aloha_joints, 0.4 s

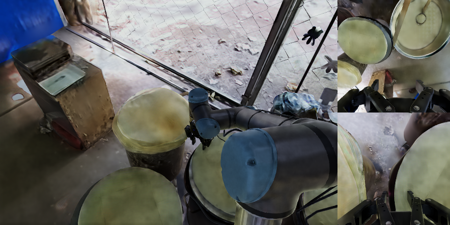R joints 64 -68 108 -125 -95 -134, 527 -379 29, -13 -4 -99, -94 -31 14, 53. L joints 71 -125 111 -104 -81 -16, 386 294 426, 49 0 -87, 1 100 1, 88. Camera 160 58 895, 54 -38 -75, -58 -82 0
[1.246, -2.186, 1.933, -1.811, -1.408, -0.277, 1.00, 1.117, -1.179, 1.890, -2.187, -1.666, -2.341, 0.60]

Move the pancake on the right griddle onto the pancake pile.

[1.246, -2.186, 1.933, -1.811, -1.408, -0.277, 1.00, 1.116, -1.171, 1.897, -2.200, -1.664, -2.341, 0.60]
